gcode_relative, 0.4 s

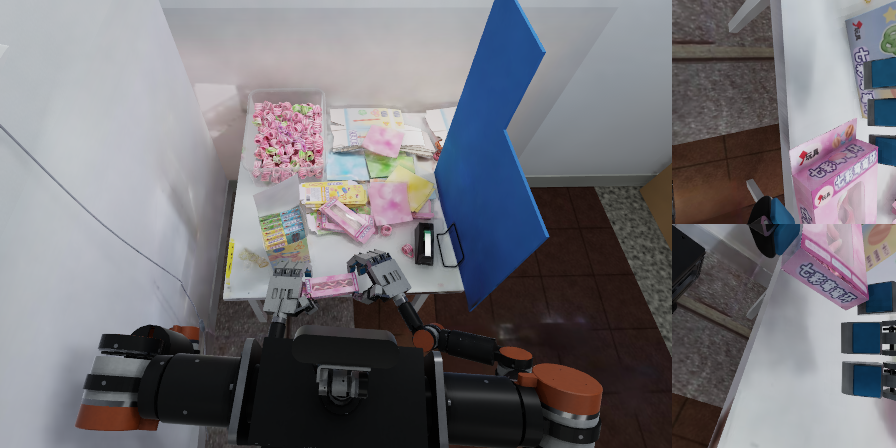R 399 -45 81, -5 44 -89, -100 2 6, 52, tips -99 -57 141, -116 -136 144, -78 -135 135, -52 -152 133. L 351 117 86, 10 -22 -97, 89 46 -1, 81, tips -101 53 142, -122 151 144, -93 166 142, -62 176 139. Camera -85 13 1311, 50 2 -86, 6 -100 2

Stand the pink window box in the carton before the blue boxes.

T1 G91 G1 X1.2 Y-4.0 Z3.4 A6.3 B1.6 C0.6 S50.3
T2 G91 G1 X-0.7 Y-3.6 Z21.1 A-1.3 B-0.4 C0.0 S85.5
